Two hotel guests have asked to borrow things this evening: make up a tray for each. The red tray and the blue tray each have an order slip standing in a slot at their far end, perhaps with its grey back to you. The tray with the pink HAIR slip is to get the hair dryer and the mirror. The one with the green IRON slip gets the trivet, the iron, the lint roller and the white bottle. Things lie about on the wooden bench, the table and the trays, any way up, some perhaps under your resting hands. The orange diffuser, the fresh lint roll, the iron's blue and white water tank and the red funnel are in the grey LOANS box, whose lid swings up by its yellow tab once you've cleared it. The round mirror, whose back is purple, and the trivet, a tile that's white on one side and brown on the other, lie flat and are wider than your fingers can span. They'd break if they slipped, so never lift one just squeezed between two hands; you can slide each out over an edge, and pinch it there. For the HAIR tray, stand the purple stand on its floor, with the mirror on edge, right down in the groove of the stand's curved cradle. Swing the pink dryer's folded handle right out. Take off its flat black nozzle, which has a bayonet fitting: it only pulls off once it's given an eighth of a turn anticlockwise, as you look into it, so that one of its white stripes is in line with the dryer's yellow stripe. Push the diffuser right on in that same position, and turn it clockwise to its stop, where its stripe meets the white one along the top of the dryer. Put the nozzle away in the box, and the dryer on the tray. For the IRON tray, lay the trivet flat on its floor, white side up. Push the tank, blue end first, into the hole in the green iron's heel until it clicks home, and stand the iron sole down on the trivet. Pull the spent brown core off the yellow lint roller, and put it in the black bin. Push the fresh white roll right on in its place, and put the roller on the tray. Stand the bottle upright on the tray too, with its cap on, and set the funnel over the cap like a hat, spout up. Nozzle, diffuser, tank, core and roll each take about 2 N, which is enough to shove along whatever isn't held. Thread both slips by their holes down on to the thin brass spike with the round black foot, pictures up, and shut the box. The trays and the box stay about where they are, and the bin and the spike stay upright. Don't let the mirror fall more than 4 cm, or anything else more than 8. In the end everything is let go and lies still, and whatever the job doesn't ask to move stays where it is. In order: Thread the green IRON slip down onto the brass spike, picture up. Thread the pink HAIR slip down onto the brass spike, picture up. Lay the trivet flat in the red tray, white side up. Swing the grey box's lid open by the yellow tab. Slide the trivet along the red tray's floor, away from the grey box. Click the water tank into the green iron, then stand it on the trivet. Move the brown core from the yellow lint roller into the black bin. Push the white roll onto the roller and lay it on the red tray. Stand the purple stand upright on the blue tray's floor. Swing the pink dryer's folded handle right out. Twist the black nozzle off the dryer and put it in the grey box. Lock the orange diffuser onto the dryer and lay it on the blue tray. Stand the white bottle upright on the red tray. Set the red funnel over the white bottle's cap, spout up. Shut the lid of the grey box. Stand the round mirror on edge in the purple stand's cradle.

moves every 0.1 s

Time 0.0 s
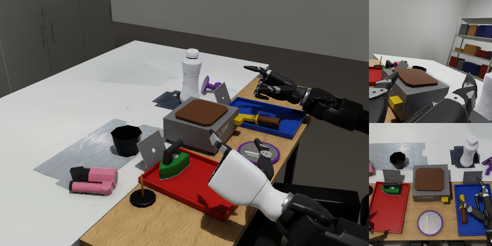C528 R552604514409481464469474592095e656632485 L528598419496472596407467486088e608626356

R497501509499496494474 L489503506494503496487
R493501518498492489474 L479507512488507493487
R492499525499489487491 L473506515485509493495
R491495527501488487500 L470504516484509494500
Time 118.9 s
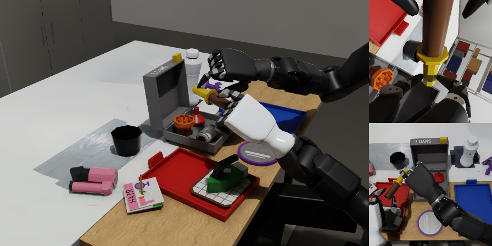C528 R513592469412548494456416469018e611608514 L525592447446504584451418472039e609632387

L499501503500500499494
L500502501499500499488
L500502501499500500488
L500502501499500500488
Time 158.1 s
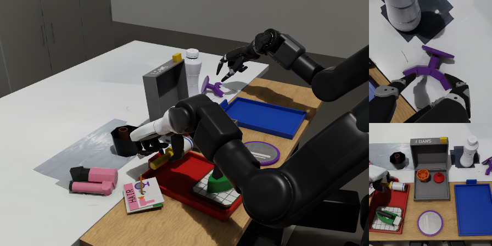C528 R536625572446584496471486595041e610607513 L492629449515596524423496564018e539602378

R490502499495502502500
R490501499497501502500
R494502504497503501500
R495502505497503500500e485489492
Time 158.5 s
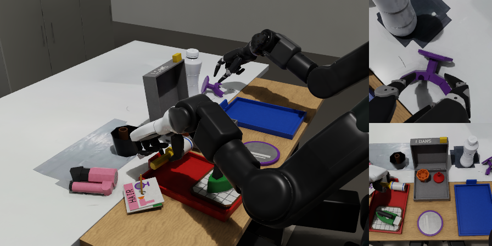C528 R534627573445584494475491596041e606605512 L492629449515596524423496564018e539602378

R497500503e487491492
R492496496
R493497494
R497499498
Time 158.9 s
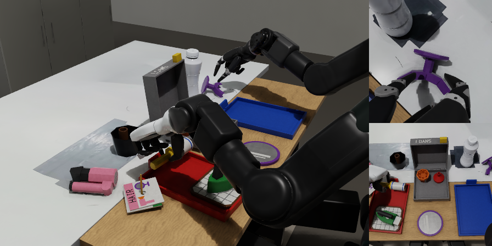C528 R533626574445583494476492597041e603603510 L492629449515596524423496564018e539602378

R498500499
hold
hold
hold
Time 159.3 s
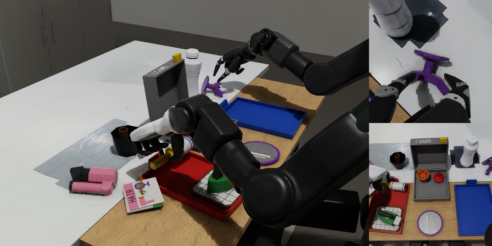C528 R533627574445583494476491597041e603603510 L492629449515596524423496564018e539602378

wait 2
R495506499 L500506500500501499500
R491512498 L501510500501501498500
R491513495 L502512499
R493511496e490494491 L502511500
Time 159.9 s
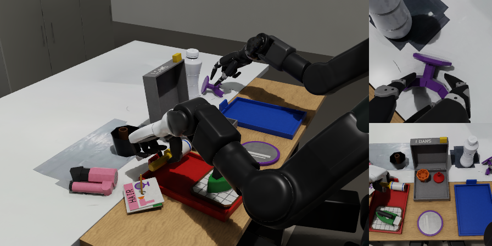C528 R530630573445583494476491597041e602602509 L491630449515596524424495565018e540603377

R494509498e489493491 L502510500
R491506495 L502508500
R492506495 L502508500
R496504499 L502506500
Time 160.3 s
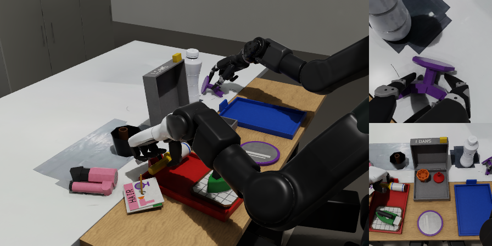C528 R528633572445583494476491597041e599600507 L491632448515596525424495564018e540603377

R498504500e493494496 L502506501
R497505501e492493496 L502506501
R495502498 L503505501500501499518
R496500497 L502503500500501499518
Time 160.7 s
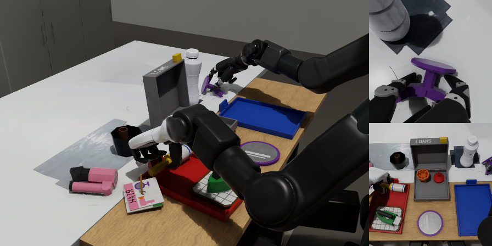C528 R527635573445583493476492597041e597599507 L491633449515596525424495565022e540604377

L502501501500500499510
hold
R501500501500500500494 L501502500
R501500501500500500494e496497497 L501502499
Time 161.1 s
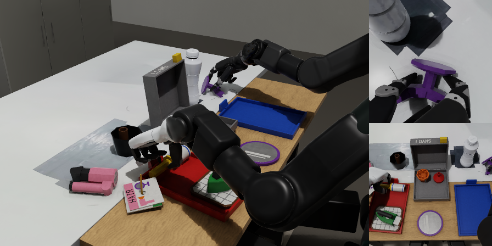C528 R527635573445583493476491597037e597599507 L491633449515596525424495565026e540604377

R501500501500500500488e496497497 L502502500
R498498499499500501488 L501502500
R499498499500500501488
R501500500500500500489
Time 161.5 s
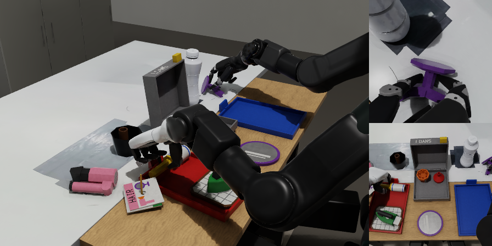C528 R527635573444583493476492597018e596598506 L491634449515596525424496565026e540604377

R501502500500500500491
R501502500500500500493
R501501500500500500495
R501501500500500499495
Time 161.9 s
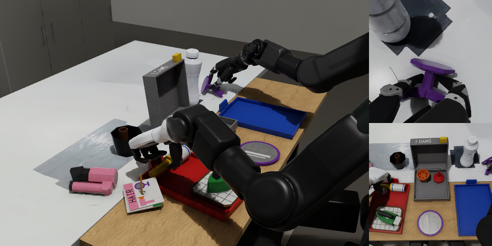C528 R527634572444583493475491597017e596598506 L491634449516596525424496565026e540604377

R501501500500500499504
hold
hold
hold
R501498500 L499487498
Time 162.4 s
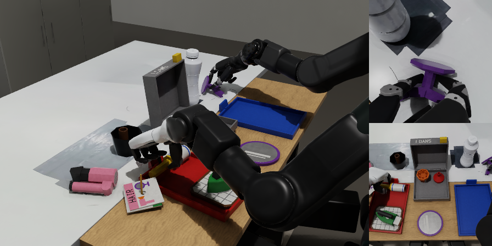C528 R527634573444583493475491597017e596598506 L491634449516596524424497565026e540603377

R501495500 L498474497
R500484500 L494470496498504504500
R500473501 L489472494495507508500
R500468500506497501500 L490483493492511509507
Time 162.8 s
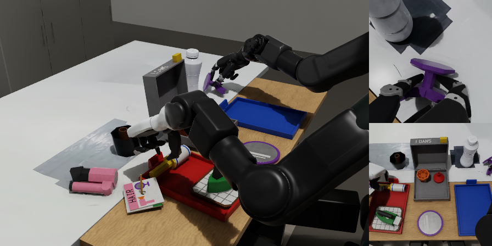C528 R528630573446584493475492596017e596598505 L490626447514597519428497570027e537599376

R500469499513493501500e497501490 L490491494490512509507
R502480495516490499500e503509489 L489495494489513509507e486477495
R503489492515489499500 L488496494489513510505e486475494
R507496493516488498500 L485494493489513511506
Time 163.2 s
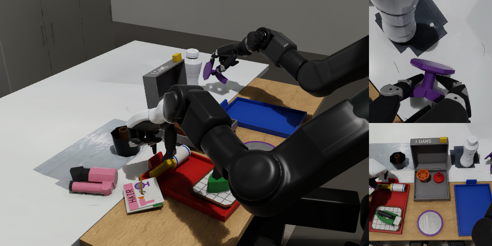C528 R528620571447585504462472588017e596600502 L487625445504600502442500582033e532592375

R509498495516489497500 L485494494489514511505
R509497495516489497500 L490495497494508507500
R508496496517489498500 L495495498498503502500e494486495
R508496497517489498500e526521509 L498497499e495487494
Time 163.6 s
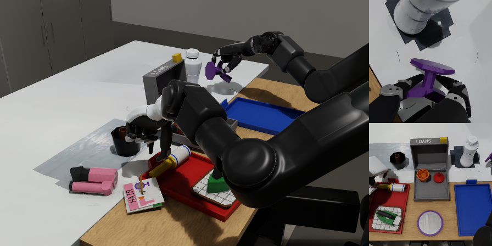C528 R530618568448584514447455572017e602606501 L485625444498600495451503587034e530587375

R509497496517489497500e530522514 L496497498
R513499501518489496500 L497497499
R515500503517490496500 L499498500
R512499499517489496500
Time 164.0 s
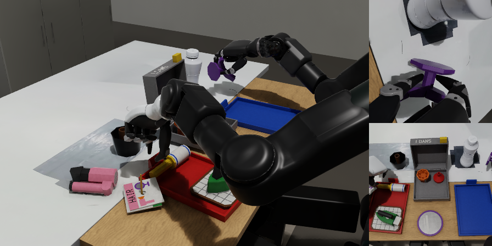C528 R532617566450583525434444551016e612613505 L484624444497600494451504587034e529585374

R510497496517488496500e533513522 Le497491495
R509498496517488496500e536511528 Le496489495
R514500503518490495500 L498498498
R515501504517490495500
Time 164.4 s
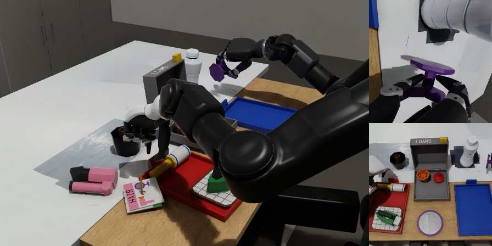C528 R534616562449579535425440526016e622616513 L484624444497600494451503587034e528583373

R511499498517488496500
R509499495517488495500e531498529
R509499495516488495500e533495534
R511500500517489495500
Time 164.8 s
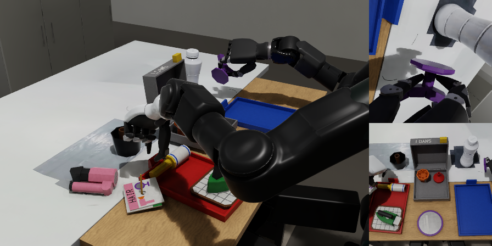C528 R536615558447574542419442498016e632616521 L484624444497600494451503587034e528582373

R512499502517489495500 Le498493497
R510500496517488495500e525488529 Le497492497
R508500493517487495500e525484532
R510499498517488495500
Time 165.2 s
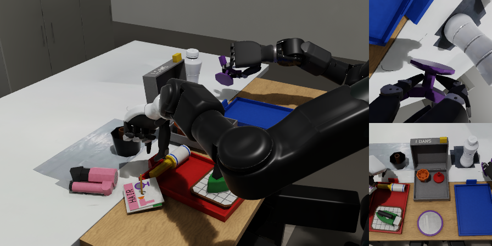C528 R538616554444567548418451472016e640612530 L484624444497600494451503587034e527581373

R510498500517489495500
R508499496516488495500
R508501492516487496500e518476529
R508501492516487496500e519472531
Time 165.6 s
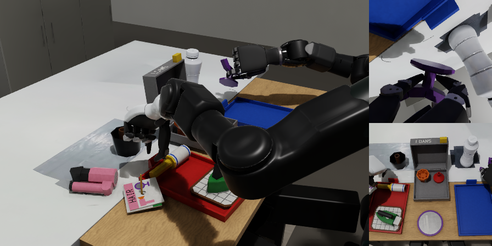C528 R541619550439561551422465449016e646607537 L484624444497600494451503587034e527581373

R510499498517487496500
R508494500517487498500
R507498495516487498500
R508503492516487497500e510473521 Le498494498
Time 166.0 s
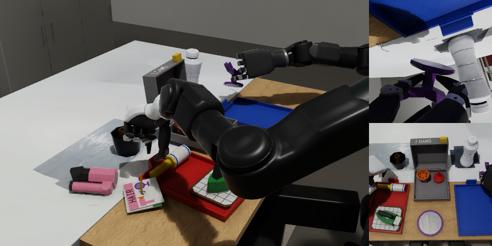C528 R544620547432552552432481430016e652599544 L484624444497600495451503587034e527580372

R508503491515486498500e509470522 Le498493498
R508499496516486500500
R507497499516487501500
R508503493515486501500
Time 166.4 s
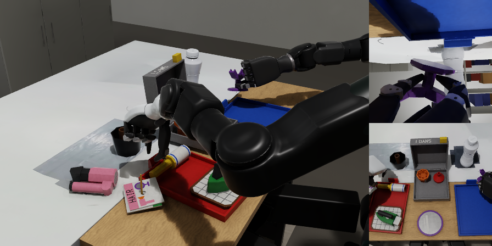C528 R547622544423542547447499415016e655592550 L484624444497600494451503587034e527579372

R509507490515486501500e506481511
R510508492513488501500e505482510
R508505496512490501500
R505501499509492503500
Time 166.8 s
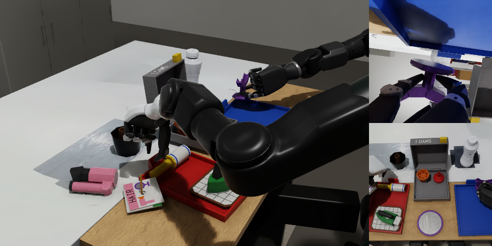C528 R551625539415533540462514408016e657588552 L484624444497600494451503587034e526579372

R504503497507493502500
R505505497506494501500
R505505496505495501500
R505504496505495502500
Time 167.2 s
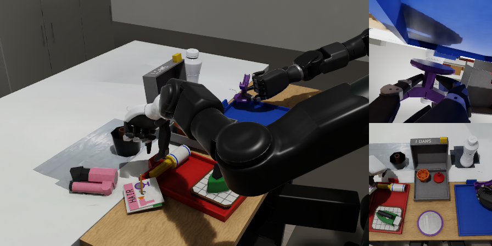C528 R552626538411527536470522407016e658587552 L484624444497600494451503587034e526579372

R505505496505495502500
R504504498503497500500
R503503500
hold
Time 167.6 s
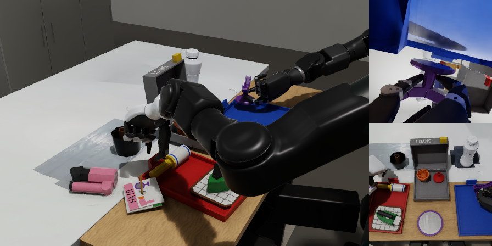C528 R553628537409526533473525407016e658587552 L484624444497600494451503587034e526579372

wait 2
R501506499 L494501499497505505507
R500513498499500499500 L487502497493510510507
R500515498 L484502495491513512500
R500515497 L483501495490513512500
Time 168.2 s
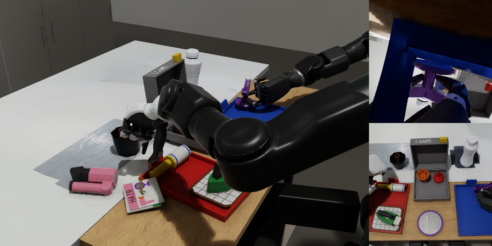C528 R553631538410526534473526407016e658589552 L480625443483598488463505593038e525577373

R500512497 L483500495491513511506e493481503
R500509498 L485500496491512510506e493478503
R500504497499499501523 L482499493490512512506
R500501497499499501523 L482498495491512512505
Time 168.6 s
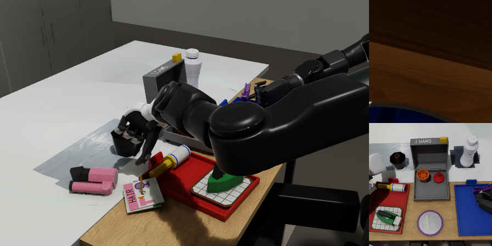C528 R553634537409526533473525407024e658590551 L474625442465592482479511597043e523571374

R500500498500500500511 L484500495491512511506
R501501498 L485501495490512511505e495482505
R511498496 L485502495491512511507e494479506
R520496495 L482498495491512512507
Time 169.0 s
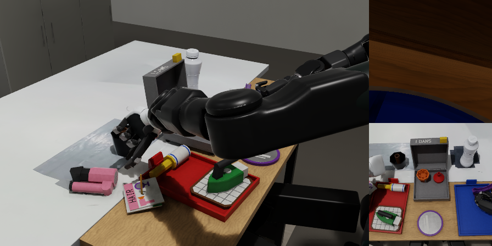C528 R555633535409526532474524407029e659590551 L468626441448583480494520598048e522566376

R525493492499501499500 L481497494490512512505
R525492492 L482499495490513512500
R519484485497502501500 L485502495491512511500
R514478479494502501500 L486503495492511510500e497487508
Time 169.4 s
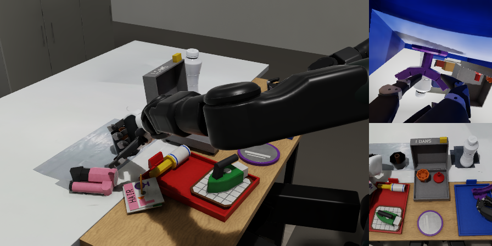C528 R562627530409526533472521406029e666588552 L461626439432571482507531595049e521563377

R509482481495501501500 L490503497494508507500e496485509
R507481481495501501500 L493498498496504504500
R507479479494503501500 L497496502
R505480480496501502500 L499498502
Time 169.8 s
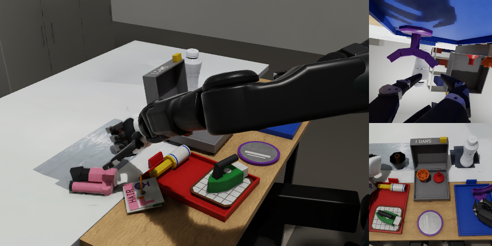C528 R564619522409526533470514406029e668587552 L459626438427566482510535593049e521559378

R505481479495500502500e498496502
R505481480495502501500e496495503 Le498492506
R505480479495501501500 Le498490507
R501485487 L499498502
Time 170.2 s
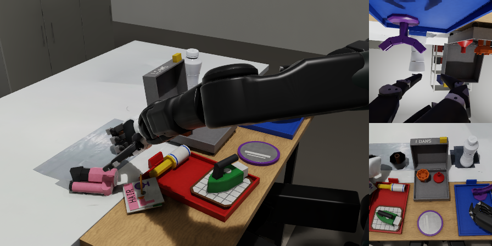C528 R566613515410527533467506406029e667586552 L459626438427566482510536593049e520558380

R501489490498500501500 L500498502
R501489491
R501488489498500501500 L500502499
R500489491e492493504
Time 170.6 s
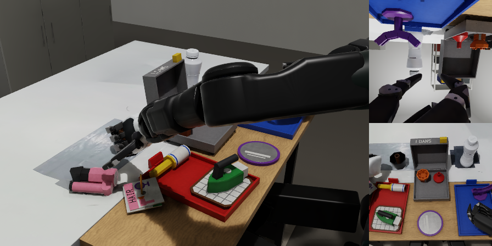C528 R567610512410528533467504406029e666586552 L459626438427566482510536593049e520557380

R501492493498500501500e492492505 Le499492505
R500491494 Le499492505
R500491496 L499498500
R500492495499501501500
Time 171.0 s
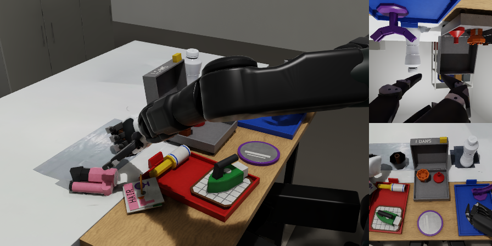C528 R567607510410527533466502406029e664585553 L459626438427566482510536593049e520556381

R501494494
R501497496e495495503
R500498497e496494503
R499497500
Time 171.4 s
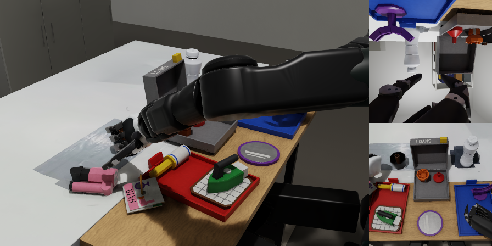C528 R567606508410527533466501406029e662584554 L459626438427566482510536593049e520555381

R499497501
hold
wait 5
L497510499499500500508
L493520499499500500508
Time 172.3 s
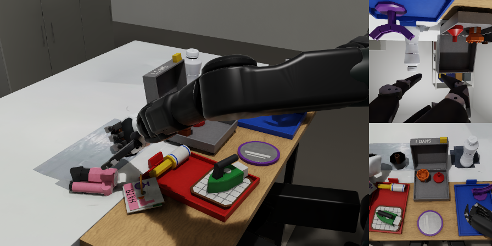C528 R567606508410527533466501406029e662584554 L458626439427566483510535593053e520556382

L492523498500500500505
L494524496
L495518496
Re497493503 L497513497
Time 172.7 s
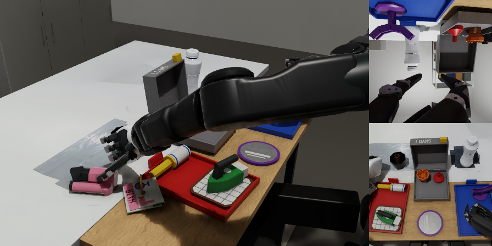C528 R567606508410527533466501406029e662583554 L455633438427567483510535593054e520562385

Re497493503 L499507498499500500494
R499498501 L500504498499500500494
R499499501 L500502499499500500488
L500502499499500500488
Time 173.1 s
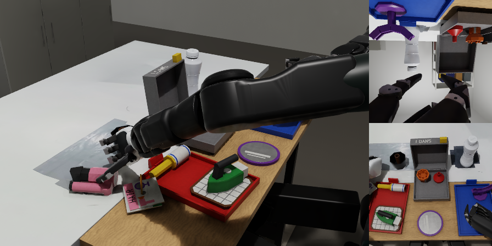C528 R567606508410527533466501406029e661582555 L454634438427566483509535593045e520563386

L500502499499500500488
L501502499499500500488
L501502499500500500488
L501501499500500500494
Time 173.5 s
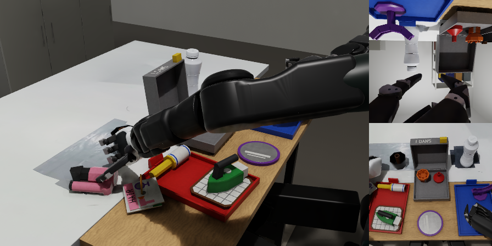C528 R567606508410527533466501406029e661583554 L454634438427566483509535593042e520563386

L500501499499500500494
R492494489495501503506 L500499499500500500494
R484488477490502505506 L500496499500500500504
R480486468487501506500 L499494499
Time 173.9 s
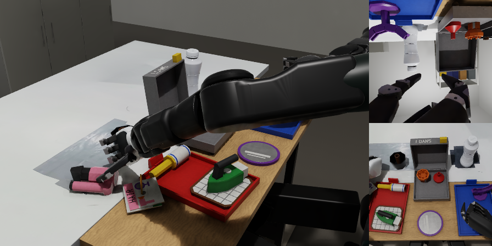C528 R564604505410526535463494407031e657586553 L455634438427566483510535593042e520562386

R479483464486501507505 L499486500
R478484464486501506505 L500480500
R479484463486501506500 L498475500
R479483463486501507505 L498469504501497499500e497474500
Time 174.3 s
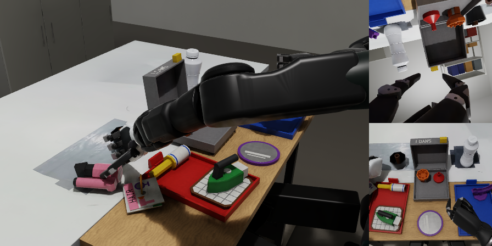C528 R556598494409525534460476412034e645597545 L457631438429568482511536592042e520558385

R478483463486501507500 L501467508501495496500e497470505
R479484465487501507500 L503465512500496497500
R479483465487501507500 L506465517501494495500
R479483464486501506500 L510467519501492492500
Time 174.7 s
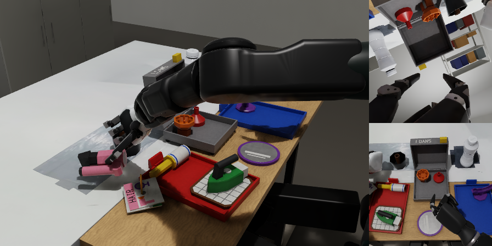C528 R548593483408522533460459418035e634606534 L461622440438574475506537593042e519549388

R479484465486502506500 L512467522501493492500
R487489476491500504500 L514467525502491492500e502469522
R495495486496499502500 L518468528502489491500e503468526
R499498496 L511471523500493495500
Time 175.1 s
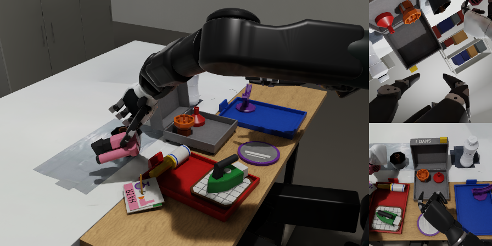C528 R544589476408521532461449423035e627610526 L468614447454583467498536593042e520541394

L513472524502492495500
L518475523503488492500
L513480519502492495500e505481517
L515481522503492495500e506481520
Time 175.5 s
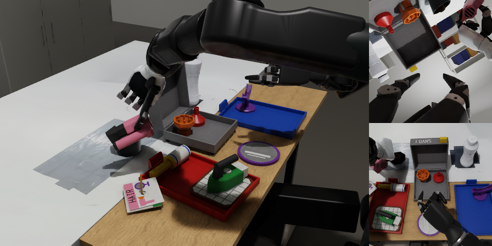C528 R544589476408521532462449423035e627610526 L475608454469588463489535593042e521536400

L518479522503487493500
L512481518502491496500
L514482521503491496500
L520484521503487492500
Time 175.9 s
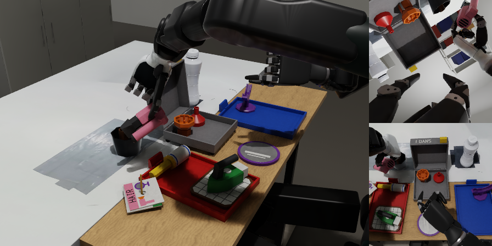C528 R544589476408521532462449423035e627611526 L483604460485591461478535591042e523532406

L515486518503491494500
L516485520503492494500
L522485521503488491500
L516486518503491494500
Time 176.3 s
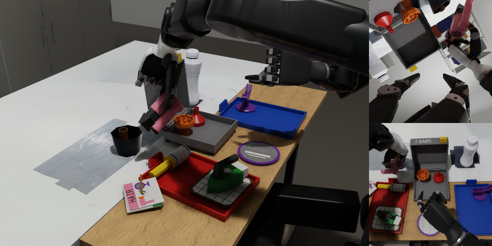C528 R544589476408521532462449423035e627611526 L491601466501593462470536588041e524531411

L519485520503492494500
L524484520502489490500
L518486517502491493500
L519485519503492493500
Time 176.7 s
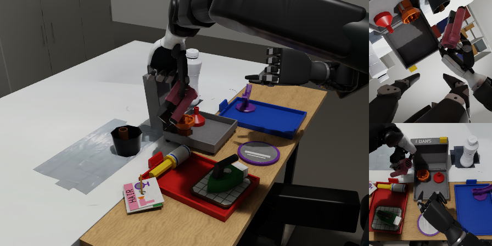C528 R544589476408521532462449423035e627611526 L499597472517592465463539585041e526530415

L525484519503489490500
L520485517502492492500
L521484517503492492500e503499507
L525482518503489490500e503498506
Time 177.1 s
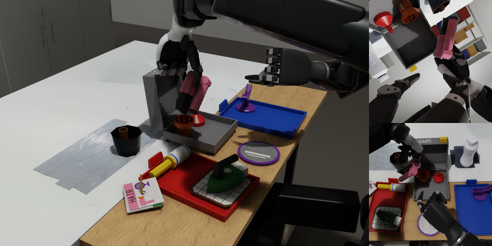C528 R544589476408521532462449423035e627611526 L508593478534589471457542580041e527530418

L522485515503492491500
Re497496503 L522485515503492491500
Re497496503 L522484514503491491500
L521484513503492492500
